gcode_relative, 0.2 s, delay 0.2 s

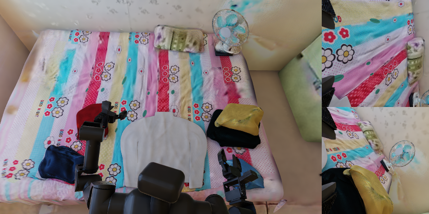R 336 -363 275, 96 -3 -27, -16 -85 -50, 78. L 589 326 195, 79 -25 -56, -28 -96 3, 82. Camera -2 12 1325, 49 3 -87, 9 -100 2

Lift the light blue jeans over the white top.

T1 G91 G1 X-8.0 Y-5.6 Z-10.6 A6.0 B1.4 C-5.2 S75.4
